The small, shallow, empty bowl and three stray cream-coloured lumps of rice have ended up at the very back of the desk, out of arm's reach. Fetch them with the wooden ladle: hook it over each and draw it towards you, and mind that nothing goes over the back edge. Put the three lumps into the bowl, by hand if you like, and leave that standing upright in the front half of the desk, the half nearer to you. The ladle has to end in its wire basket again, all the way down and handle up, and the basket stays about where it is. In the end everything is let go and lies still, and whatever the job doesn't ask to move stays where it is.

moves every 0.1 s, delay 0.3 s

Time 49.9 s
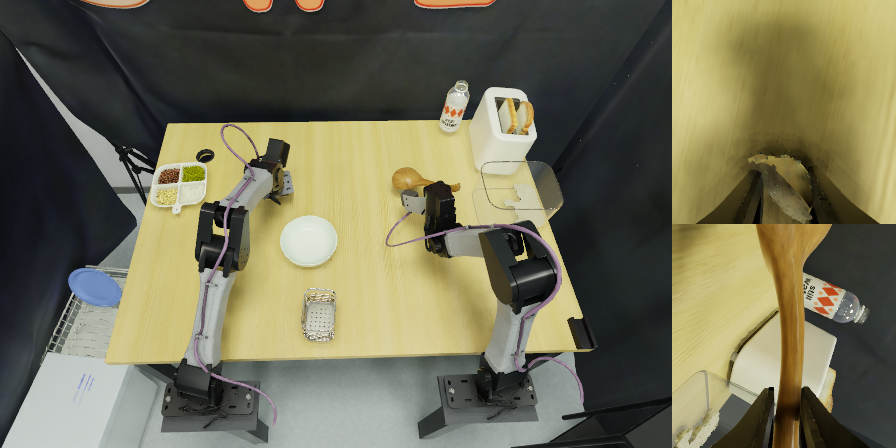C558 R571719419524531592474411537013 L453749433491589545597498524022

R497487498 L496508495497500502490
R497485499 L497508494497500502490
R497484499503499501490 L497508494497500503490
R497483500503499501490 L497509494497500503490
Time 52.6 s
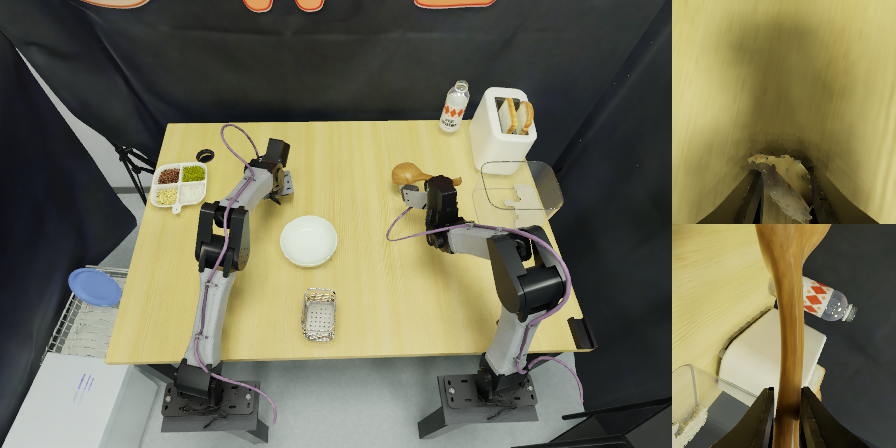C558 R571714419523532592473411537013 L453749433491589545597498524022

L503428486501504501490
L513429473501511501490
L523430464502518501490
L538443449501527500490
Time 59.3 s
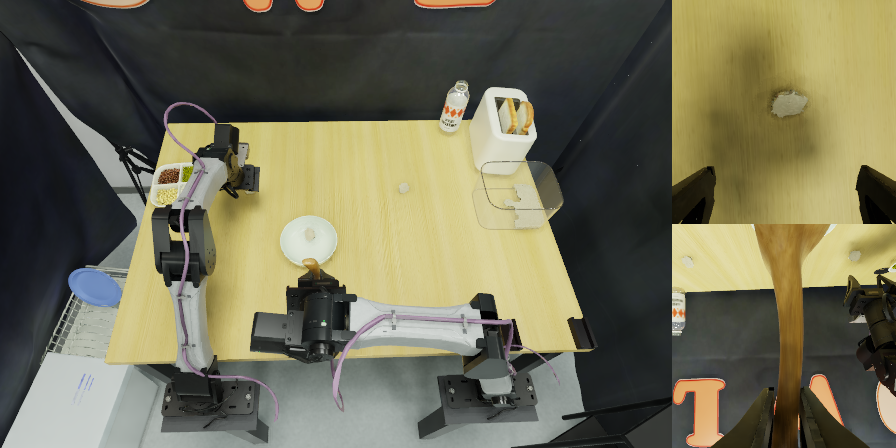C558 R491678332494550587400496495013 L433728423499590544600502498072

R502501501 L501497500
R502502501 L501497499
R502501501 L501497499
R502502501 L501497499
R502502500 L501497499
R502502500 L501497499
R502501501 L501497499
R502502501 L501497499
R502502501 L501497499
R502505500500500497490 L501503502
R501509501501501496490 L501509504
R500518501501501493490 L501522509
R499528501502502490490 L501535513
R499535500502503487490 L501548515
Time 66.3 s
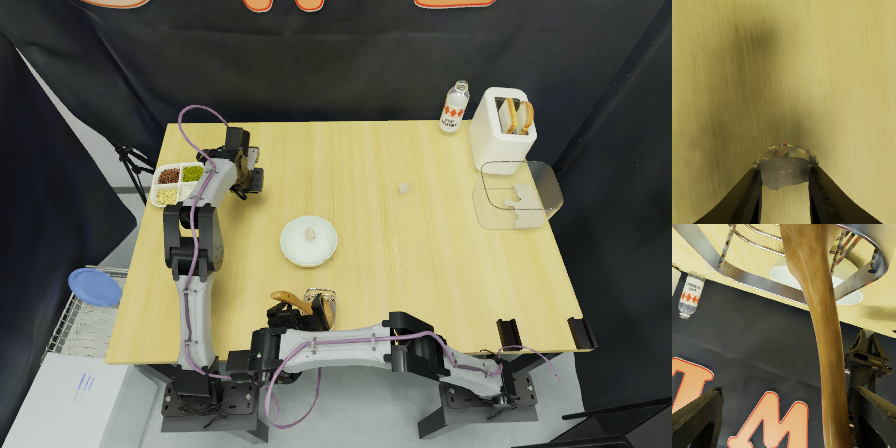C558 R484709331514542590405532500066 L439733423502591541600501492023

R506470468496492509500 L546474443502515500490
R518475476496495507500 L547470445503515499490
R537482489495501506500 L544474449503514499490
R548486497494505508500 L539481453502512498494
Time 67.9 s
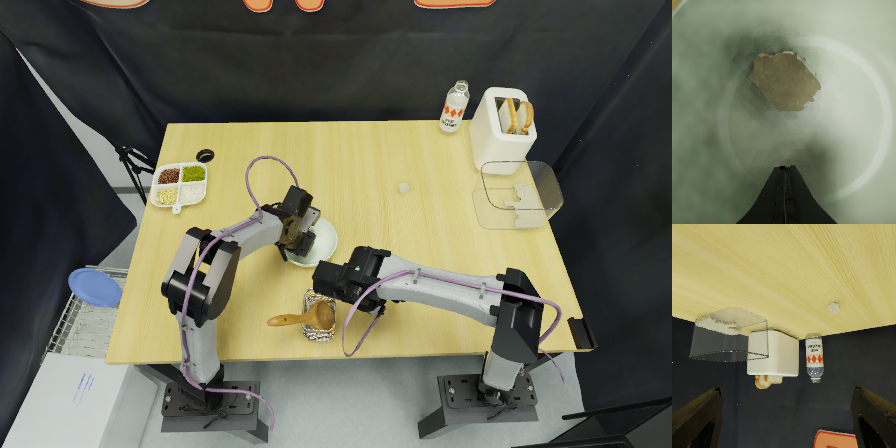C558 R535700349540567562419495558067 L476743382513594530590502456000

R488516567515538552500 L498497500501498499525
R482517571517539551500 L498497499
R478519576518540550500 L498490499
R476518581519541550500 L498484499
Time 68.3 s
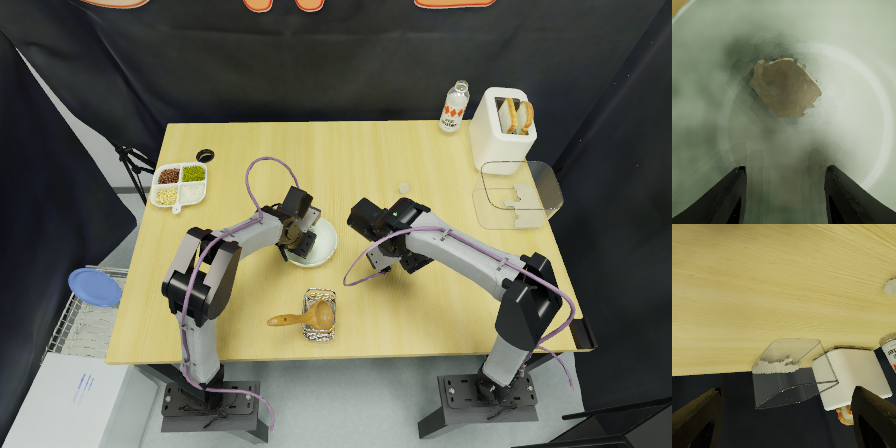C558 R548705365540581543458474587067 L476743383514594531590502456040

R478515584520542549500 L498465499
R479512586521543548500 L498446500
R480511588522543547500 L491429501503496498500
R482510589522543546500 L481420498504494498500
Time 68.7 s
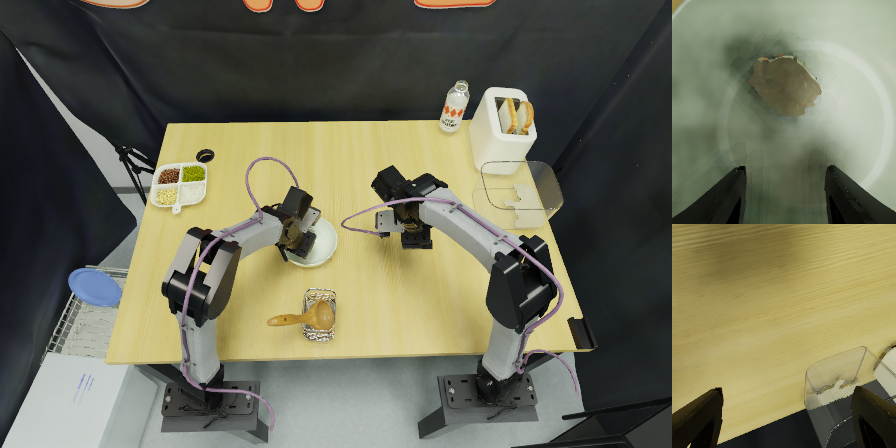C558 R553714379530590532509464593067 L475743382513594530590502456040

R483509591522543545505 L460426491504488498500
R485506593523543544505 L442437487503484499500
R486503590523540541500 L428447483503480499500
R486500585522537538500 L424453480503479499500
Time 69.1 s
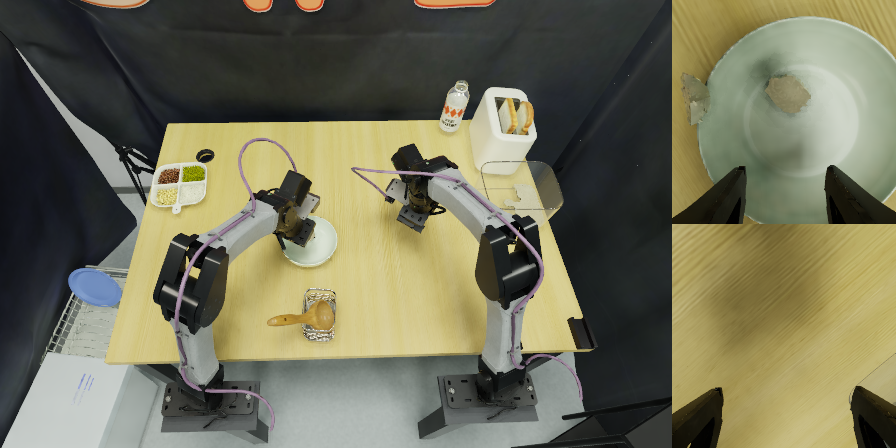C558 R555722396517595526560469574068 L475727383514594533590502457040

R484494574521528532500 L428459478502480499500
R482489565521520527500 L434463479502482499500
R481484553520511521500 L451471482502486500500
R481481547520506516500 L465477484502490500500
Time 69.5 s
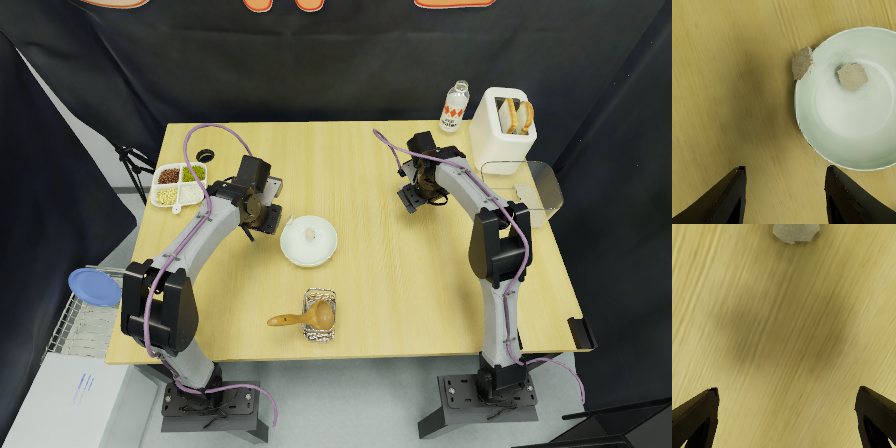C558 R558730412505596527591484539071 L454710381509592539597501475040

R482480544519502513500 L481484487502495500500
R484481543519501511500 L491486490502498500500
R484481543519500511500 L495487492
R485483542519500510500 L495488493503499500500
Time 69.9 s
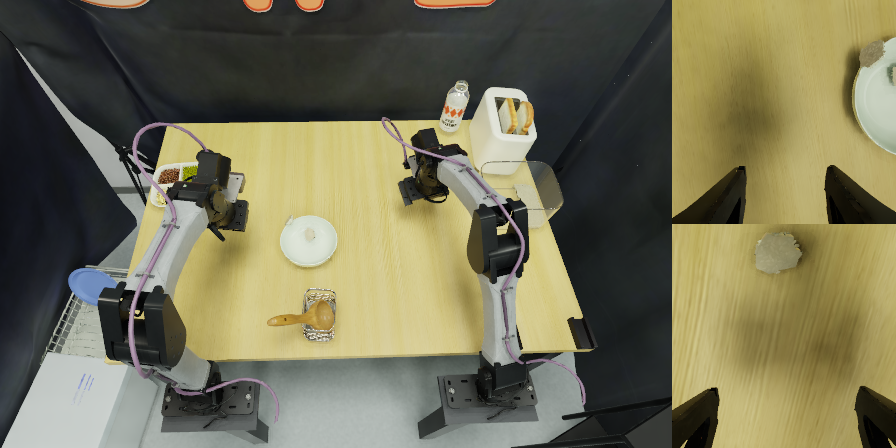C558 R557731415500596528596493526071 L439704377503592540599502490040

R485483542519499510500 L495487494503499500500
R485483542519499510500 L496487495503499500500
R485483541518499510500 L496487495503499499500
R485483541518499510500 L496487495504499499500
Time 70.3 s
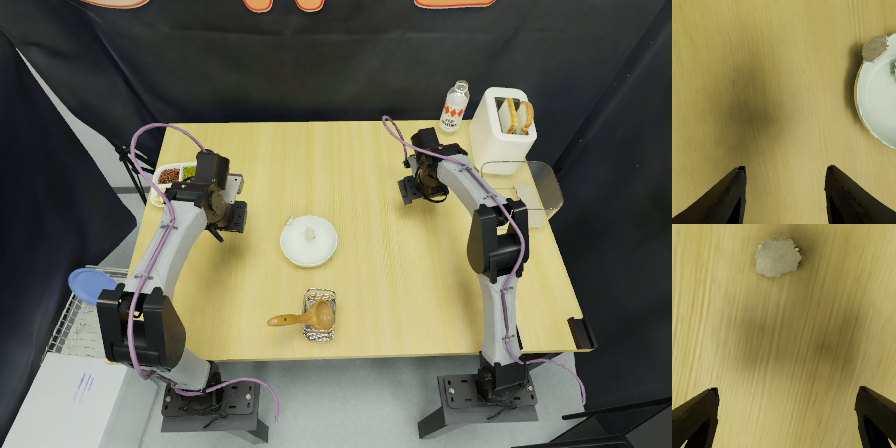C558 R557731416499596529597493525071 L438704376502592539600502490040

R485483541518499510500 L496486496504499499500
R485483541518499510500 L496486496504499499500
R485483541518499510500 L496486496504499499500
R486483541518499510500 L496487496504499499500
R487483539518499509500 L497486496504499500500
R490484535516500507500 L497488496503499500500
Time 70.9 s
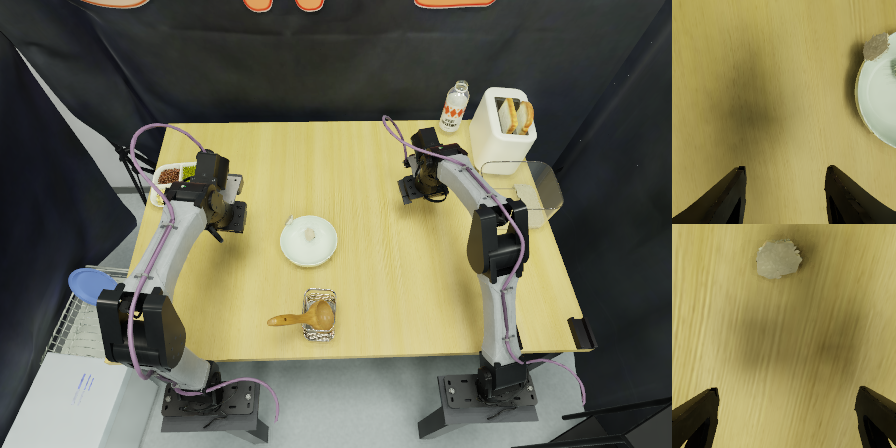C558 R556731416498596529597494525071 L438704376502592539600502491040

R491485532515500505500 L498491496
R491486531515500505500 L498491496
R492487530515500505500 L498491497
R492487530515500505500 L498491497
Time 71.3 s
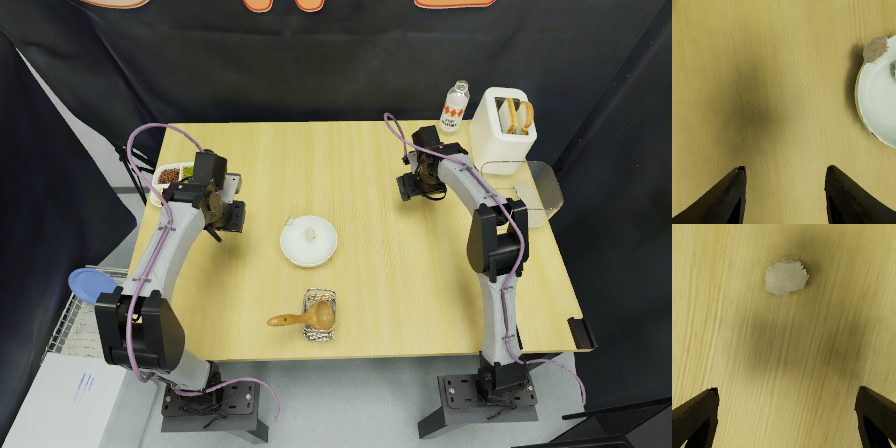C558 R555730418495595532597497525071 L437703376502592540600501491040

R492487529514499505500 L497491497503499500500
R492488528514499504500 L498491497503499500500
R492488528514499504500 L498491497
R493488528514499504500 L498491498
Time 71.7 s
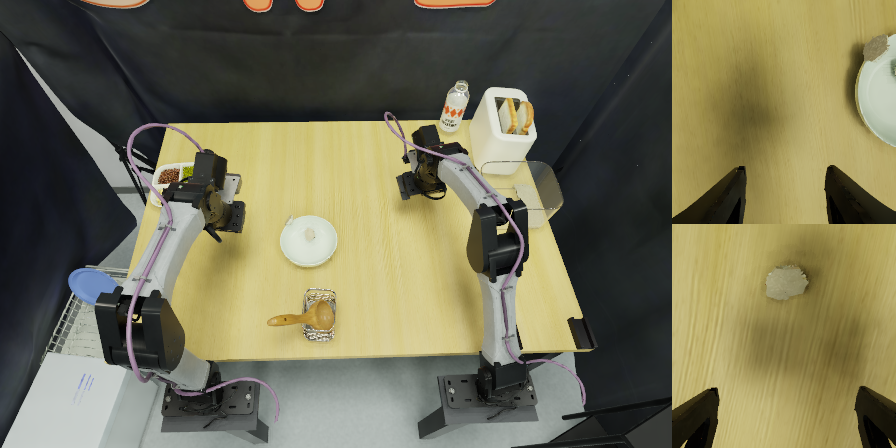C558 R555730419494594533597497524071 L437703376502592540600501491040

R492488528514499504500 L497491498503499500500
R492488528514499504500 L497491498503499500500
R492488528514499504500 L497491497503499500500
R492494531514500504500 L502493500502501500500
R492501533514500504500 L506496502501503501500
R492516537513500504500 L516502508500507504500
R492529538511500504500 L526509515498511506500
R492534539511500504500 L539519523495517509508
R493531540512500504500 L544525528493520511508
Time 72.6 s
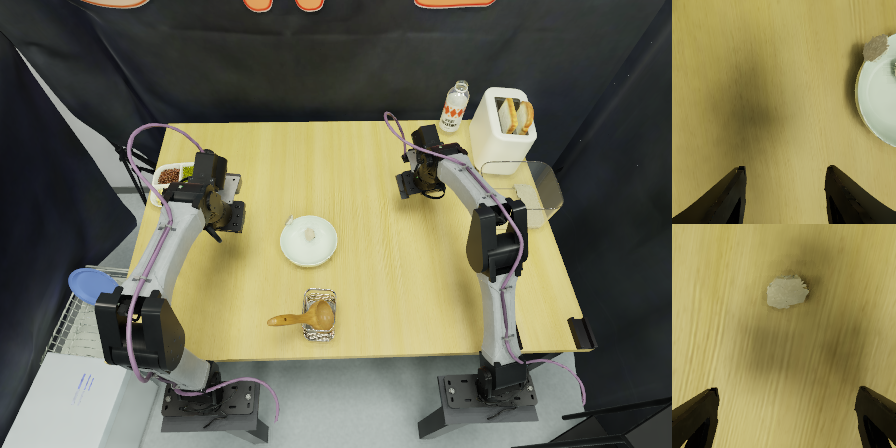C558 R554731421494594535597498524071 L438703376502592540600502490040

R492518542514500504500 L547527529493521512508
R492508543515500504500 L547528528493522513500
R492502541516500504500 L539527524494520512505
R492507536515500504500 L531526521494518511500
